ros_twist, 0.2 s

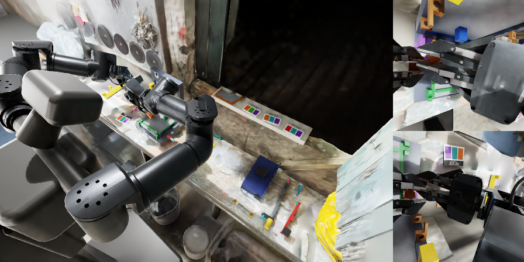R 435 210 102, 26 64 -72, 94 -1 33, 16. L 422 232 66, -1 -62 -78, -100 1 0, 16. Camera 12 -461 824, 48 41 -77, 65 -76 0

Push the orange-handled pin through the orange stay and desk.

right_twist: {linear: {x: 0.000, y: 0.000, z: 0.000}, angular: {x: 0.00, y: 0.00, z: 0.00}}
right_gripper: {position: 0.000}
left_twist: {linear: {x: -0.001, y: -0.006, z: 0.000}, angular: {x: 0.00, y: 0.00, z: 0.00}}
left_gripper: {position: 0.000}
